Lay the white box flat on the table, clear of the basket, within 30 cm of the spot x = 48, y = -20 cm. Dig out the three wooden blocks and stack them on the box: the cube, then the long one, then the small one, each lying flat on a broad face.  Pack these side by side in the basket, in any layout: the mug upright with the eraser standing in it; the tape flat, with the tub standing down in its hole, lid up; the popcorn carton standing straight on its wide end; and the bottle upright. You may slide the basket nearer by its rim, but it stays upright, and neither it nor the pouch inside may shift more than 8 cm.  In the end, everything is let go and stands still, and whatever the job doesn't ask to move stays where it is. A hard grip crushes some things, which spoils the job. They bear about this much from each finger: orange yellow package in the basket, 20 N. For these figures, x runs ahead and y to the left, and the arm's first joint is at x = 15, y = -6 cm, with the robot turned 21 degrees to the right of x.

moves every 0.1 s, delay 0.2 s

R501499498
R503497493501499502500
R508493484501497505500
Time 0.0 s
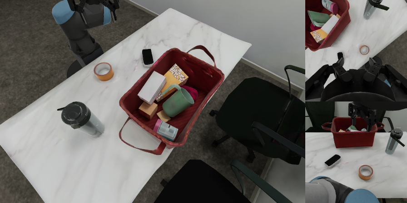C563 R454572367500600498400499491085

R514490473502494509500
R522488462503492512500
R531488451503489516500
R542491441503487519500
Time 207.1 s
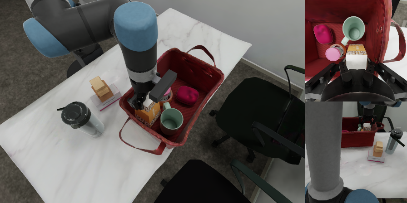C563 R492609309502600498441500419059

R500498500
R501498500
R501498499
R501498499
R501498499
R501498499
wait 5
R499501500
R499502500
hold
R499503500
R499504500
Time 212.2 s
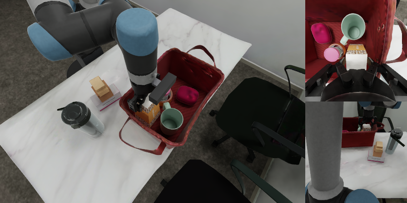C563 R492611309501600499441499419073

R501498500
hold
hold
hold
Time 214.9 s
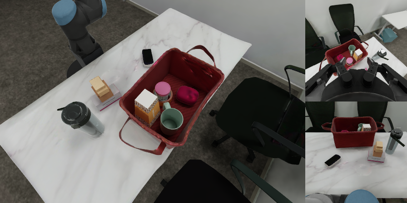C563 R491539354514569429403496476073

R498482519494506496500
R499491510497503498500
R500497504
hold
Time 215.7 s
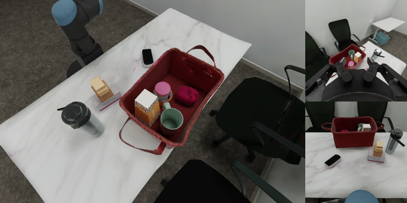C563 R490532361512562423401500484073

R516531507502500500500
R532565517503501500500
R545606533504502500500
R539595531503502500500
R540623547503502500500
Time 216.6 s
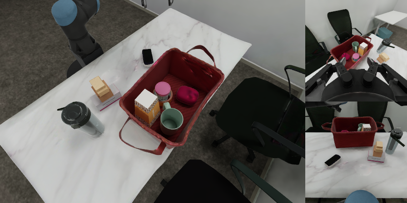C563 R504567372511565425401501486073

R501594550
R489616565499501501500
R487589551
R473604562498500500500
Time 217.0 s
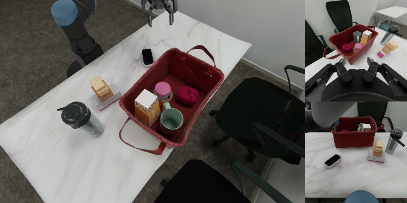C563 R507592386511566425401501487073

R459608566497500500500
R463587553497499500500
R454583552496499500500
R452570543496499499500
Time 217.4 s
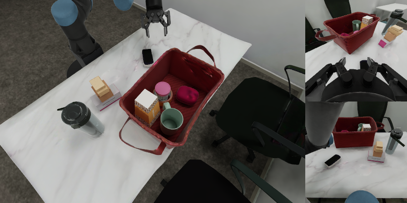C563 R500619402511564424401500487073

R458556534496499499500
R468539523
R479524514
R487513507
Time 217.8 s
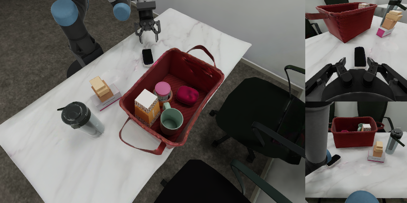C563 R492632411512562422401501486073

R493507503
R495504501
R497503500
R497502500
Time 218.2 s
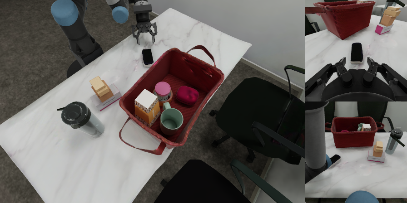C563 R489634412512561422401501486073

R498501500
hold
hold
hold
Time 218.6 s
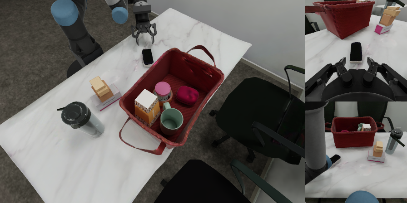C563 R488635412512561422401501486073

hold
R502506497
R503519492
R503532486
R502535484
R501528487
R500519491
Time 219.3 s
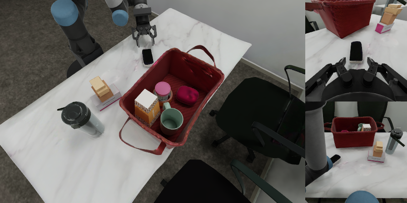C563 R489641410512561422401501486073

R500511495
R500506497
R500503499
R500502499
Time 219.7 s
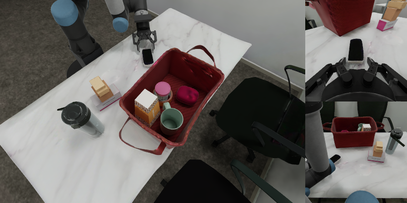C563 R489644408512561421401501486073

hold
hold
hold
hold
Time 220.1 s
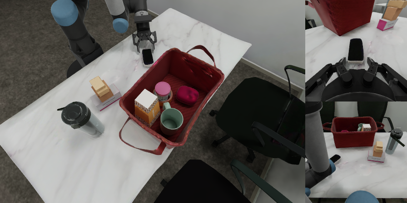C563 R489644408512561422401501486073

hold
R500499500500499500460
R500499500500499500460
R500499500500499500460
hold
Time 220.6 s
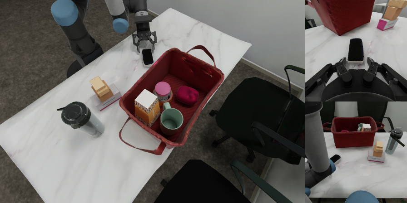C563 R489644408512561422401501485067

R500500500500500500460
R500500500500500500460
R500501500500500500460
R500501500500500500460
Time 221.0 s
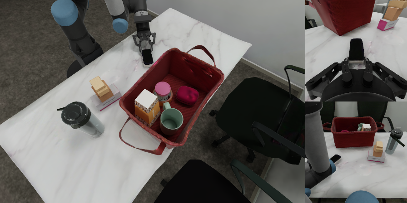C563 R489644408513561422401501485047

hold
hold
hold
hold
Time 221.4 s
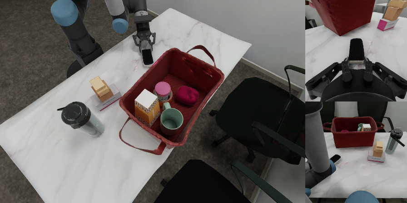C563 R489644408513561422401501485047

R499488500
R499476500
R499464500
R500455500
R502448494503506495490
R503443487507512490490
R506440478510517485490
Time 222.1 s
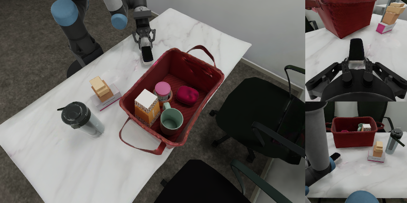C563 R489636408512561422401500485047

R507438470511520481490
R509436464512522479490
R510436460512523478490
R511435457513523478490
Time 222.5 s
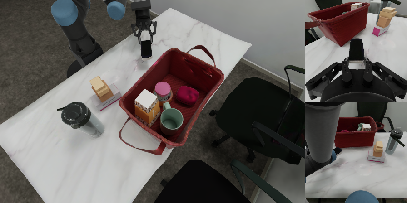C563 R490621401509567426401515502047

R512435454513523478490
R512434452513523478490
R513434450513523477490
R513434448513523477490
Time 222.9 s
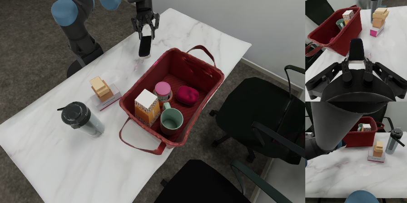C563 R493606391508573432408531523047

R513434447513524477490
R513434445513524478490
R513433444513524478490
R514433443512524478490
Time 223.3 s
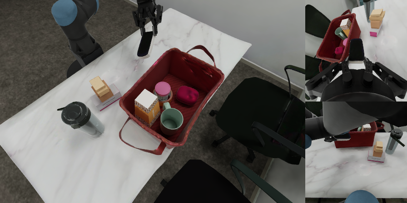C563 R496591378509579439421543544047

R514433442512523478490
R514433441512523478490
R511448455509518483490
R511447454509518483490
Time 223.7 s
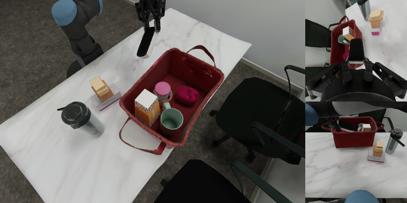C563 R499578366511582444437549560047

R511446452510518482490
R513442447511520481490
R510454457509516485490
R507467469506511489490
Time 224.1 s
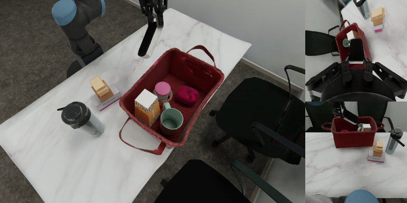C563 R502566355516585449455552573047

R504480482504507494490
R502489491502504497490
R501494496
R501496498
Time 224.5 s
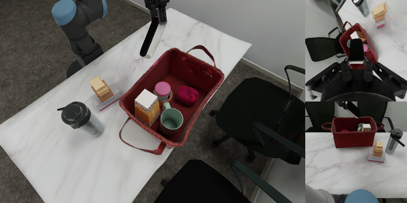C563 R503559347518586452466551579047

R501498499
hold
hold
hold
